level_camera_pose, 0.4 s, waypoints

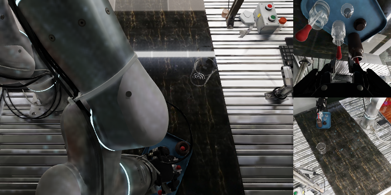R 84 690 46, 51 84 17, -30 -1 95, 27. Camera 837, -1 93 37, 100 1 0
R521672262551584517470499595027

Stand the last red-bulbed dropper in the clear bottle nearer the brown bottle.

R513653257549586515472500596066
